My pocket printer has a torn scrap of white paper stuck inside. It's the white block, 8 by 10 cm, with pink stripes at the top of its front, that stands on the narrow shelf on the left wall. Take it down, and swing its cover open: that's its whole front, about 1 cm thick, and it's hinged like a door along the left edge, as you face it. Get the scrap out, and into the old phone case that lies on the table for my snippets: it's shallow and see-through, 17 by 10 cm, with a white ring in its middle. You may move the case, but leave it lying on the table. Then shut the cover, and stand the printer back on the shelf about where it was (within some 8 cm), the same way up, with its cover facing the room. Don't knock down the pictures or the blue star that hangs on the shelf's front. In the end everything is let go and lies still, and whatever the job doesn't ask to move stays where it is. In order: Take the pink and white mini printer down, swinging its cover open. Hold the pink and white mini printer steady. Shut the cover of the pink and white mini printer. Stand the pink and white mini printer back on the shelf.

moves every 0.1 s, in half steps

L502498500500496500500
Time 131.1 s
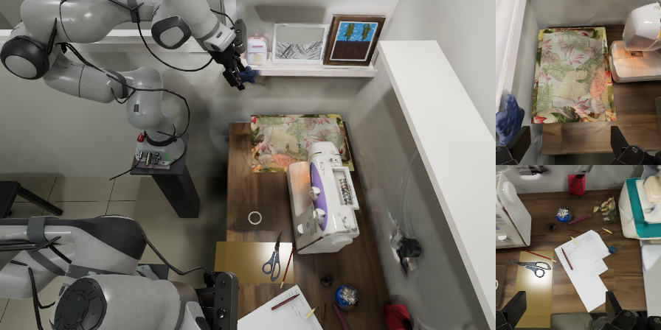C561 R498667250549587500497502400088e347623270 L501668431548587499498500400089e349623418

L504494500502490498500
L508488499504478496500
L514480499506466494500
L518472499509456491500
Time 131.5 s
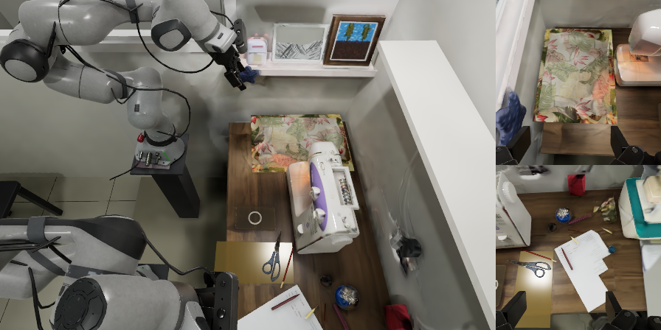C561 R498667250549587500497502400088e347623270 L501668430549587504507501400089e350623414

L522468500509450491500
L524464500509446491500
L526460502509446489500
L528460502509446489500
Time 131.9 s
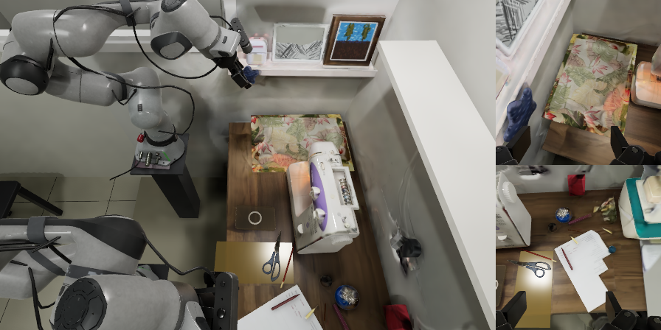C561 R498667250549587500497502400088e347623270 L503664430549585521532505405089e352622404

L528460502509446489500
L528462506509446491500
L527462510509446491500
L525464514510446493500
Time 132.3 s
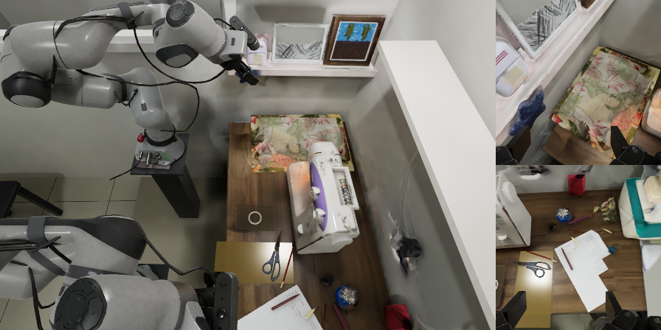C561 R498667250549587500497502400088e347623270 L507660431546580537555507417089e357621392

L521464519510444493500
L520466523510444495500
L518466527508444495500
L519468535508444493500
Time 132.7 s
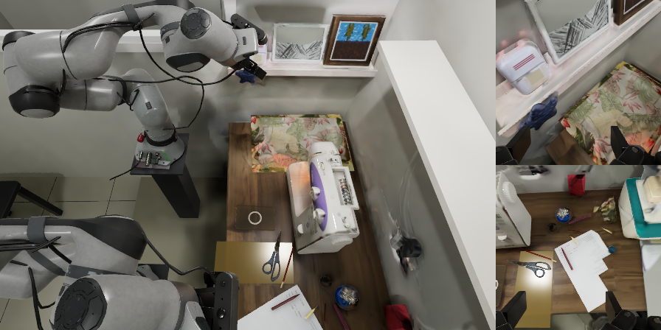C561 R498667250549587500497502400088e347623270 L509657434538577552575508434089e366619382

L519470541508444493500
L519474547510444493500
L518476551510444493500
L518482553510444493500
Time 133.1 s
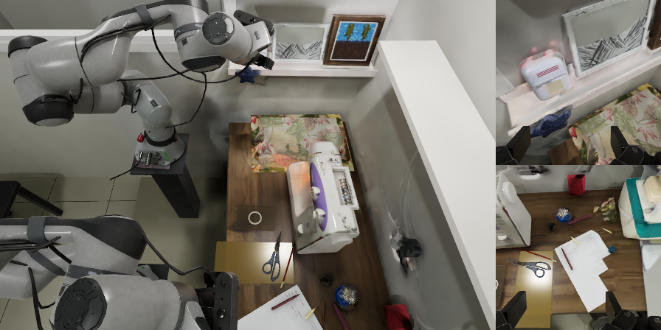C561 R498667250549587500497502400088e347623270 L511654442525573563590507456089e377617374

L516486555510446493500
L514498557510446493500
L512508555508450493500
L509508541506460496500
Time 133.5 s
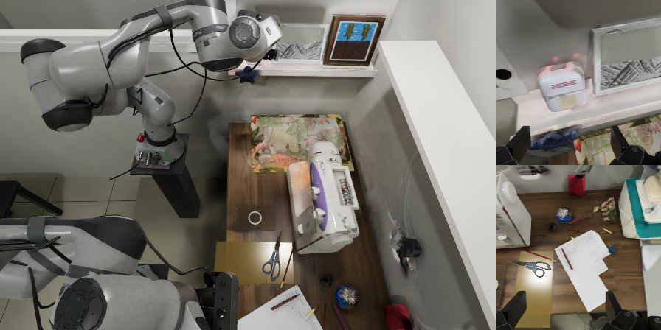C561 R498667250549587500497502400088e347623270 L512656451511570571598505480089e389615369

L506510534506468496500
L504508524506474496500
L501508518506478498500
L501506514504480498500
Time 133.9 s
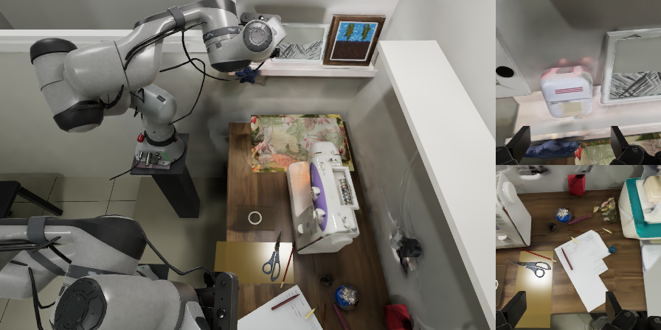C561 R498667250549587500497502400088e347623270 L513659456504569573600504491089e396614368

L501502512504482498500
L501500512504484498500
L503500512504486498500
L503502512504486498500
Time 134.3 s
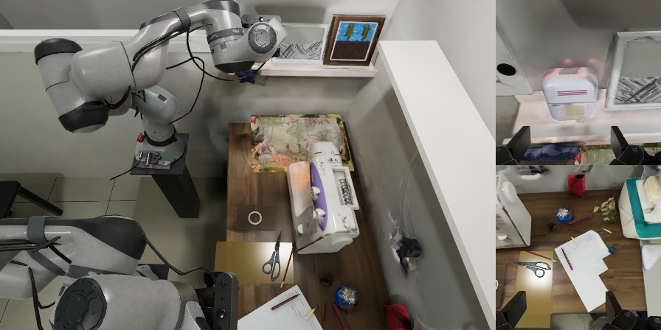C561 R498667250549587500497502400088e347623270 L512661459501568573600503497089e399614367

L503500510504486500500
L504496504504490500500
L504492500504492500500
L504490498504494500500
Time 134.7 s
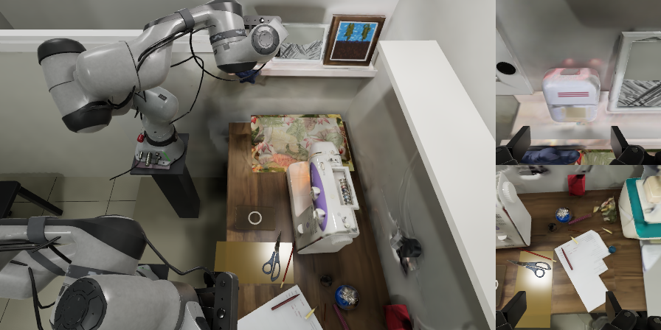C561 R498667250549587500497502400088e347623270 L512662460499568573600502500089e401614367

L504488496504494500500
L504490496504494500500
L504490496
L504494498
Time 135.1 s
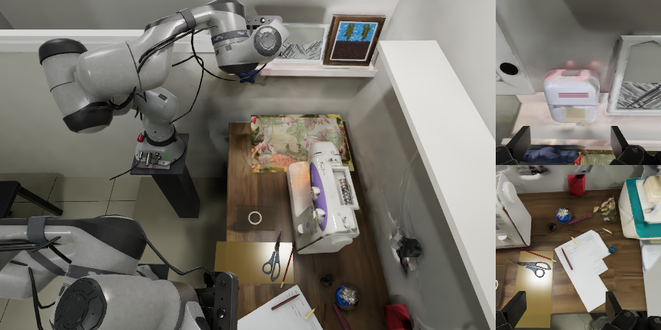C561 R498667250549587500497502400088e347623270 L512661459497567574600502502089e402614367

hold
hold
hold
hold
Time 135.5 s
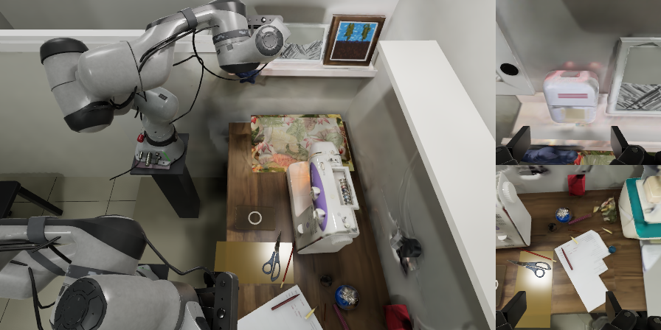C561 R498667250549587500497502400088e347623270 L513661459497567574600502503089e403614367

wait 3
L498506506
L499510512
L498524528
L499534540
L501538542500500498500
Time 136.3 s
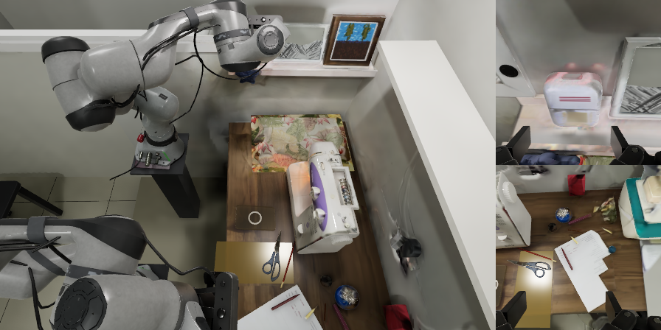C561 R498667250549587500497502400088e347623270 L512663462495567574600503504089e404613367

L505538540
L506534534
L506530530
L506524524
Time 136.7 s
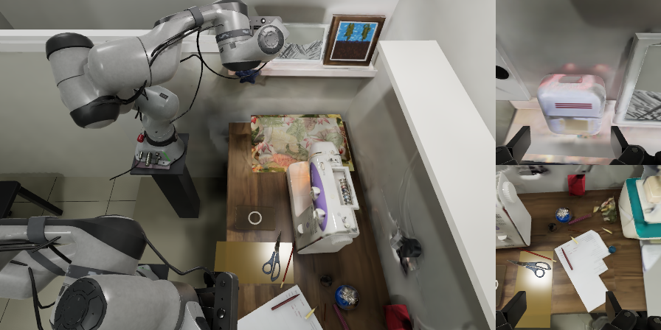C561 R498667250549587500497502400088e347623270 L512667467494567574600504505089e406612369

L505522520
L505520520
L503520520
L504522522
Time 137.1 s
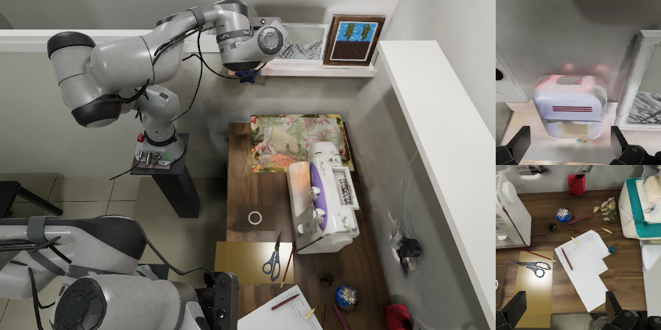C561 R498667250549587500497502400088e347623270 L512668469494567574600504505089e407611369

L503520518
L505516514
L505512510
L505508508
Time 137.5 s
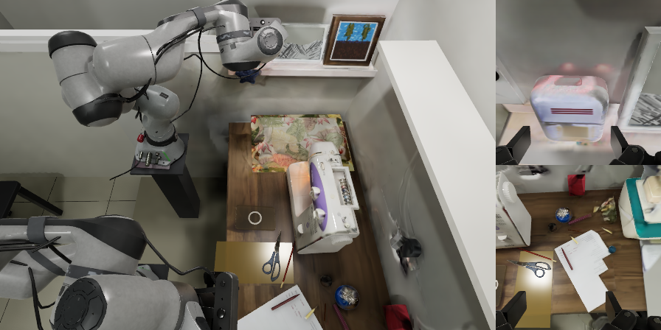C561 R498667250549587500497502400088e347623270 L512670470494568574600504505089e408611369

L505508508
L505508508
L502506506
L498504504
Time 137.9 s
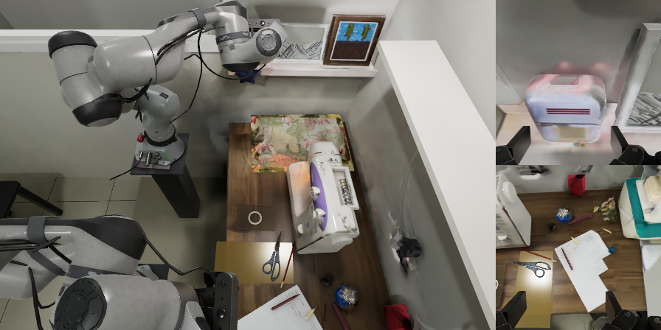C561 R498667250549587500497502400088e347623270 L513671470496567574600502503089e408611369

hold
L498496502
L498494500
L498494500
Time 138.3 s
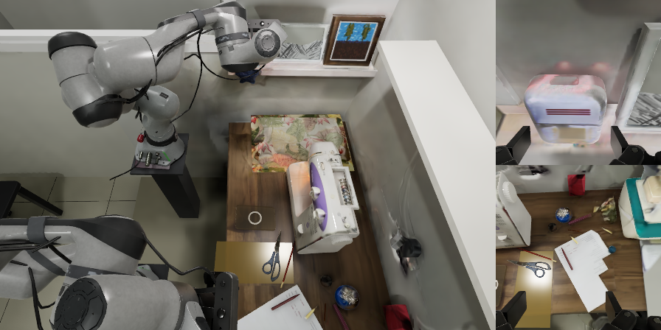C561 R498667250549587500497502400088e347623270 L513671471497567574600502503089e408612369

hold
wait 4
L500504502
L498506506
L499508510
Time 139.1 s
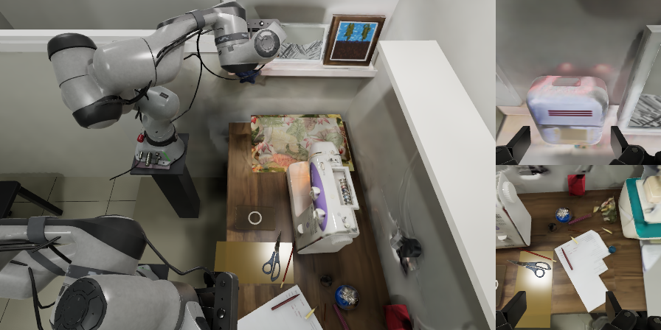C561 R498667250549587500497502400088e347623270 L512671471496566575600502503089e408612368

L501510512
L501510512
L501512512
L503512512
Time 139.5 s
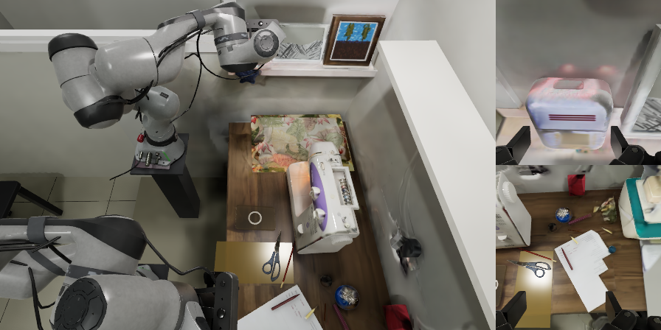C561 R498667250549587500497502400088e347623270 L511672473496566575600502504089e408612368

L503512512500500502500
L505510508
L506508504
L508506501
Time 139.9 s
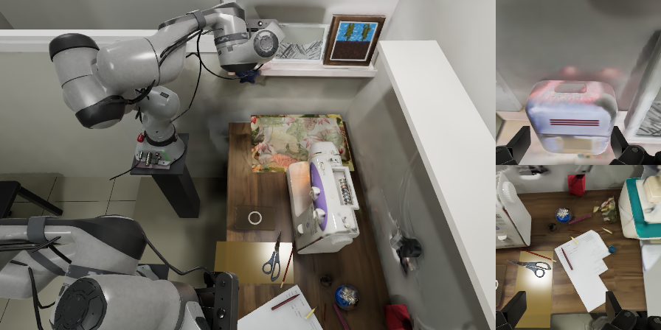C561 R498667250549587500497502400088e347623270 L511672474495566575600502504089e409612368

L508506499
L508506499
L508506499
L506504500
L506502500
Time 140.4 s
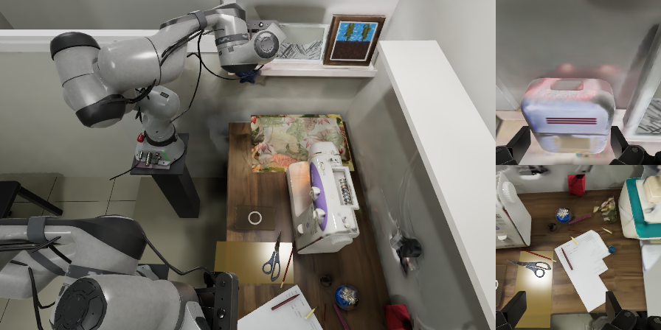C561 R498667250549587500497502400088e347623270 L511674474496566575600503504089e409611369

L504498500
L504496500
L504496498
L502496498
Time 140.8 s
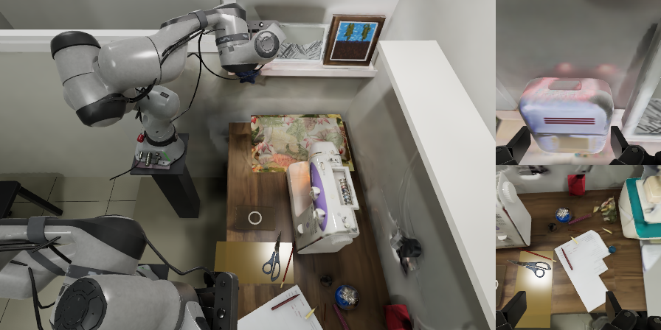C561 R498667250549587500497502400088e347623270 L512674474496566575600502504089e409611369

hold
hold
hold
hold
L498500500500500500460
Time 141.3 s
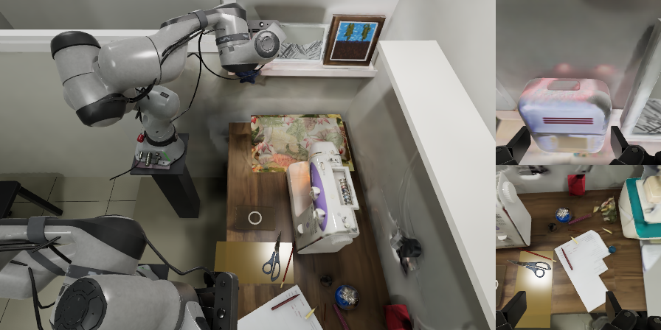C561 R498667250549587500497502400088e347623270 L512673474496566575600502503087e410611369

L498500500500500500460
L498500500500500500460
L498500500500500500460
L498500500500500500460
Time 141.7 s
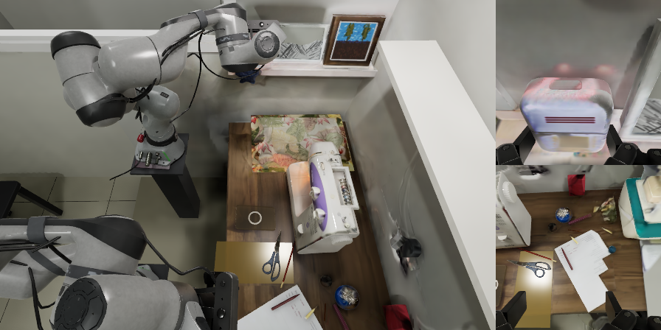C561 R498667250549587500497502400088e347623270 L512673474496566575600502503081e409611369

L498500500500500500460
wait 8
L498490498
L498480498
L498460494
L499440488
L499422482
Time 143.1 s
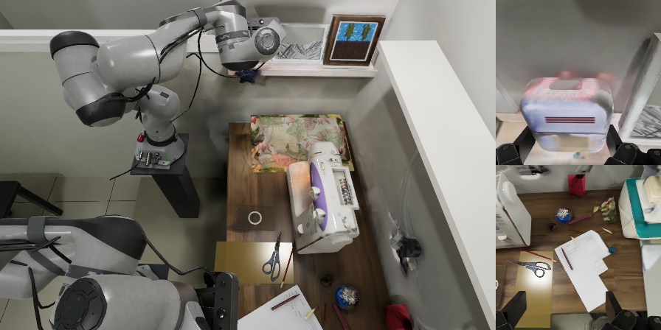C561 R498667250549587500497502400088e347623270 L512670474496566575600501504081e409611369

L498414478
L498418468
L497424462
L498440438
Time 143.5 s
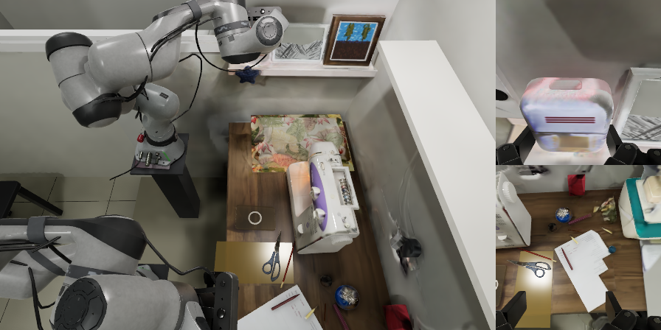C561 R498667250549587500497502400088e347623270 L513660470496565576600501505081e406612369

L498454416
L497468428
L498476420
L498482414
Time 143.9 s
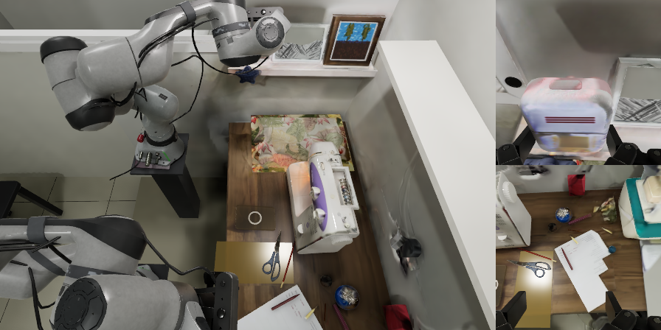C561 R498667250549587500497502400088e347623270 L513656460496566575600501504081e403613367

L498488422
L500488414
L497488408500502502490
L498488420
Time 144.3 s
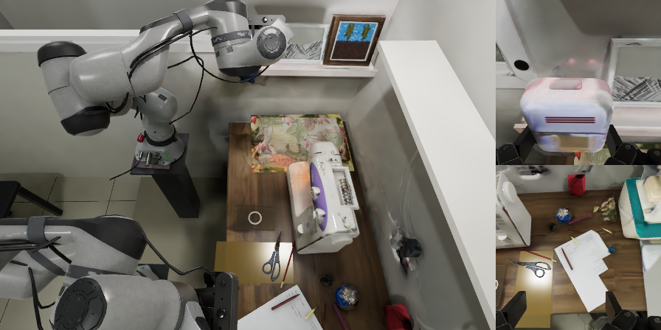C561 R498667250549587500497502400088e347623270 L513655449497566575600503502081e400615365

L494494414502508506490
L489500409505514510490
L489502427505512508490
L484508423507520512490
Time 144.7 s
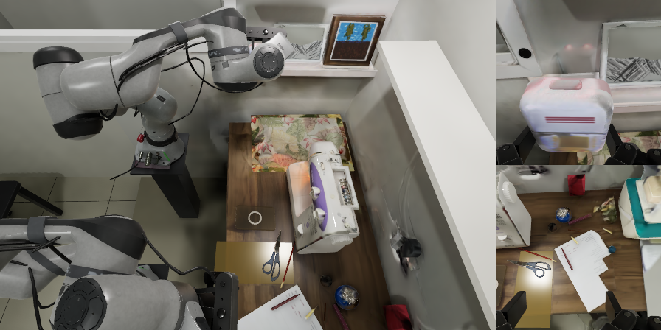C561 R498667250549587500497502400088e347623270 L513655438499563577600506496081e395618364

L478514421511528517490
L478514439509524515490
L471520436513530519490
L467520434516534523490
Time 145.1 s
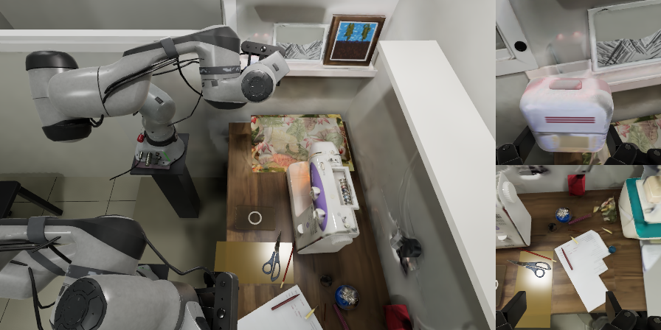C561 R498667250549587500497502400088e347623270 L511659427505560580598512484081e388620364

L472514452513528519490
L472514446516532521490
L472516440520536523490
L479512455515530519490
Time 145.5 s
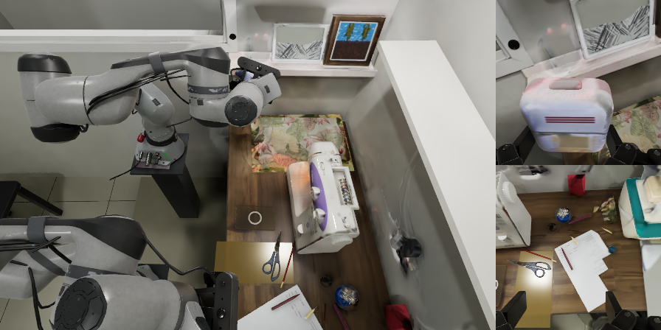C561 R498667250549587500497502400088e348623270 L508662417512557581593522471081e380623366

R501502508504500504500 L478514447517534519490
R501504514506498506500 L478514441520538521490
R501502514508498505500 L485510455517530517490
R500506534517496513500 L484512447519534519490
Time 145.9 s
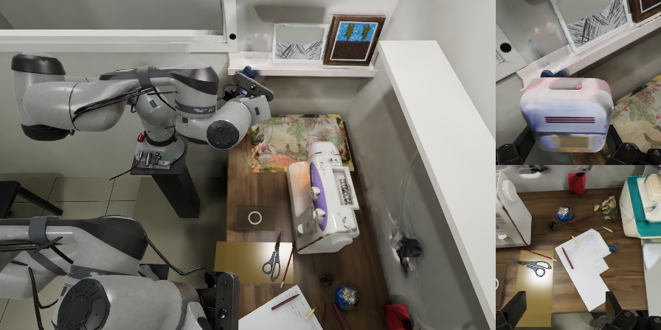C561 R498668251548588501497503400088e348622270 L505666408519553583586532460081e373625368

R500506554528494520500 L484516441520538521490
R499502548525494518500 L489510455517532517490
R504500556530492522500 L486514445517536517490
R505502564534492528500 L486516439520540521490
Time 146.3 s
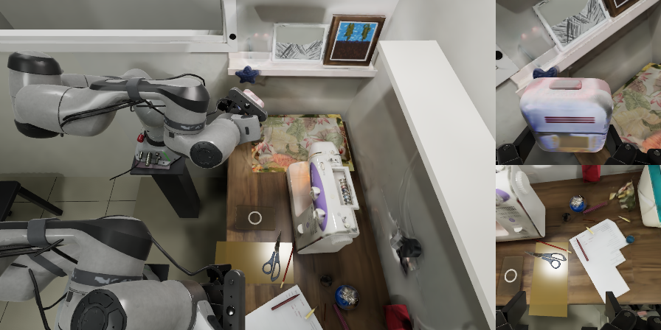C561 R497670258540591513500514401088e351618266 L502669399527549583576542450081e368626372

R504500554530494522500 L491512453515534517490
R506500558532494526500 L488514445517536517490
R505502564534494528500 L487516437520540521490
R502498552530494524500 L493512452515532517490
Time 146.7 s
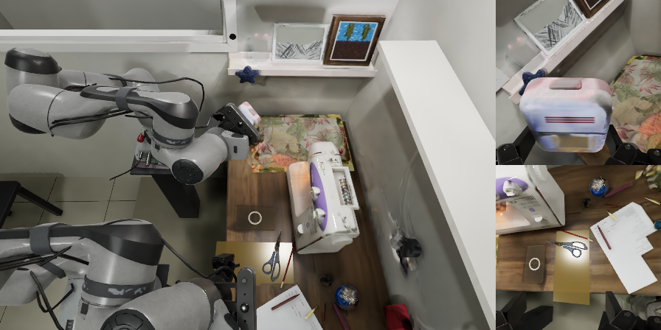C561 R497672266530592527501528404088e358613261 L500672390536547581563551442081e363626376

R504498558532494526500 L490516443517536519490
R505500564534492530500 L489520435518540521490
R504496552528494524500 L492518448515532517490
R504498556530494526500 L490522441515536519490
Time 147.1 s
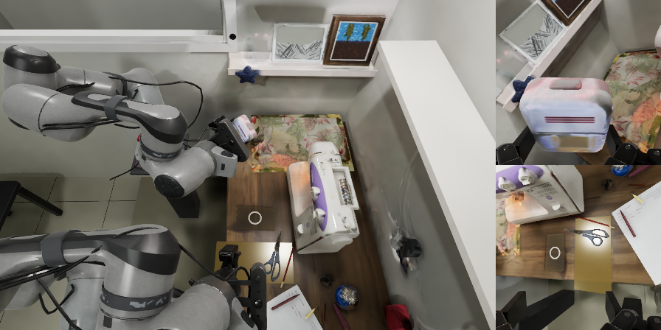C561 R497673273519590540499541409088e365608257 L497675381544544578550560438081e360627379

R505498564534492528500 L487526433518540523490
R502496552528494522500 L492520446513532519490
R504496556530492524500 L490524439516536521490
R504498562534492528500 L489528431518540525490
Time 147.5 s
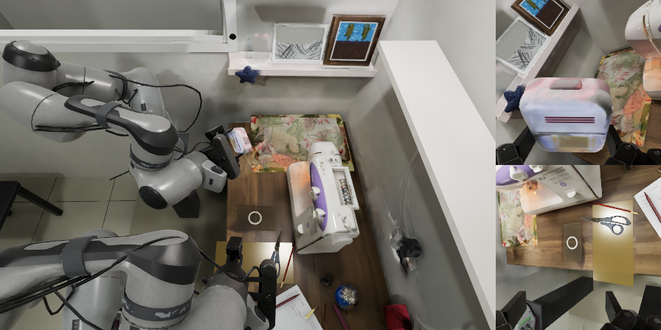C561 R497675281508585553496553415088e373604254 L495678372552543573535567435081e358626383

R504494550530492522500 L494524444516532521490
R506496552532490524500 L489526435516534521490
R506498558534490526500 L487528427516538523490
R505494548528490520500 L492520438514532521490
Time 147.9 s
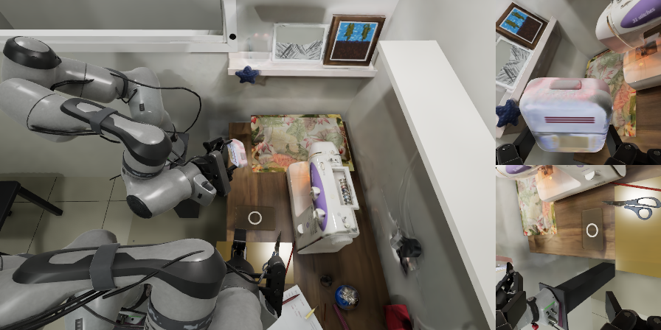C561 R497676289497576565491564424088e381601252 L493682363560543568519574436081e357625385

R508496552530490522500 L487522429516536523490
R506496560534490526500 L486524421518540525490
R505494548528492520500 L489520433513532519490
R508498552530490522500 L487522425516534521490
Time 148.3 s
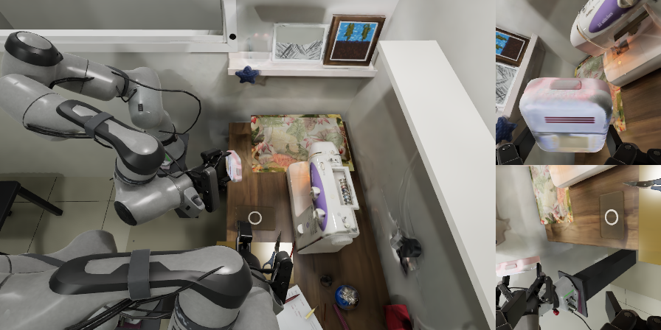C561 R497678297487566574486573433088e391598251 L491686354566544561503579439081e358623388

R508498558534490524500 L484524419518538525490
R507494548527492518500 L489518433514532521490
R508500550527492518500 L485522425514534523490
R506500556528492520500 L484524419516538523490
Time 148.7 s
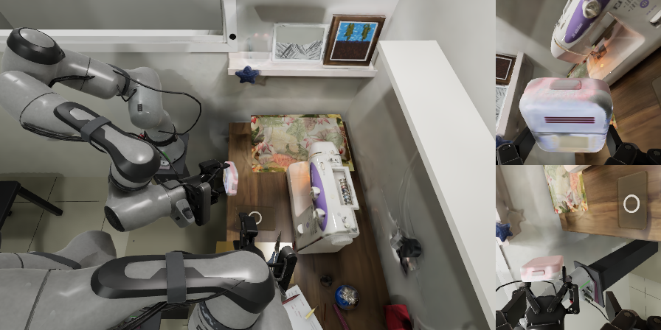C561 R497679305479554582480580443088e401596253 L488689345570546554488583445081e359621389

R503496546523492516500 L487520431514532521490
R501504548519492513500 L491512453511522515490
R501504548515494509500 L496504472507514510490
R497502548515496507500 L499500482505510508490
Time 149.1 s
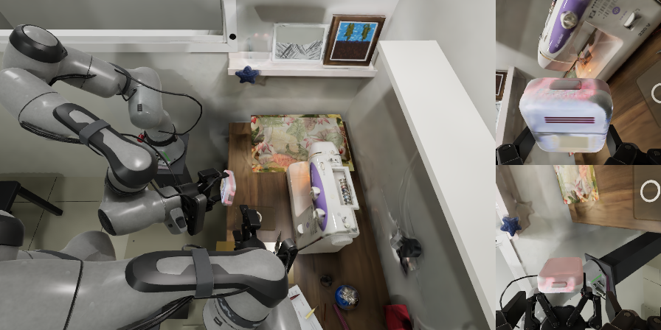C561 R497682312474546585476582448088e408595255 L487692340572548549479584450081e361619390

R495502544510496505500 L501498486504508506490
R493502539508498503500 L501496486504508504490
R490500535506498502500 L499496488502506504490
R490500531 L499498492
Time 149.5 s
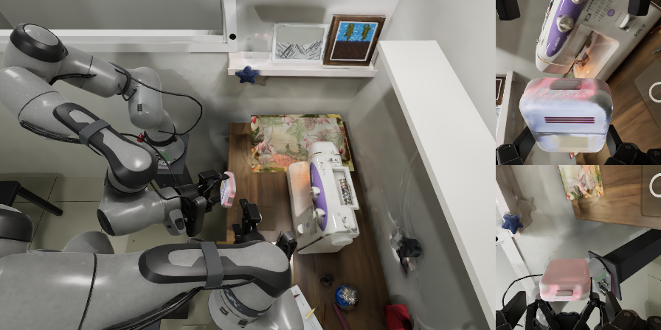C561 R496683316471543586475583450088e411595256 L487692338573549548476584452081e362618390

R490502529 L500498496
R492504527
R494506527
R496506526
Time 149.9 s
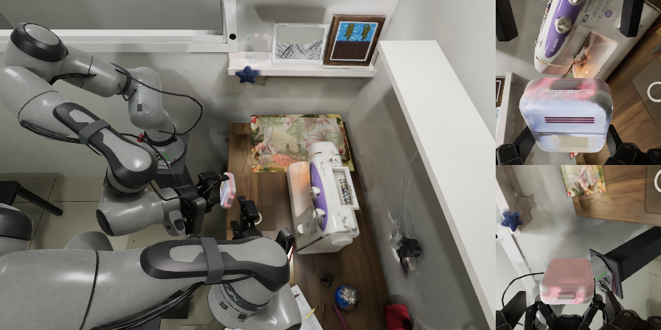C561 R494684319470542586475583450088e411595256 L487692338573549548475584452081e362618390

R500504522
R501502518
R503500514
R503500512
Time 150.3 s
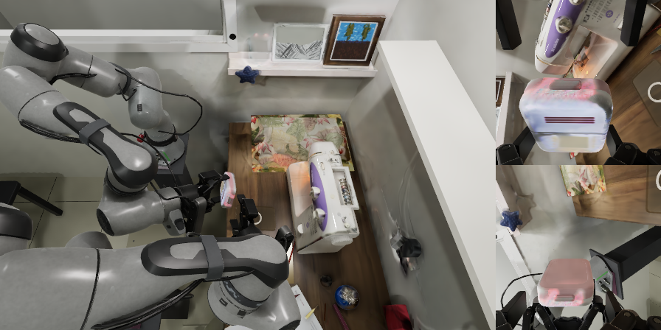C561 R494684320470542586475583451088e411595256 L487691338573549548475584452081e362618390

R503500512
R501500510
R498498506
R498496502
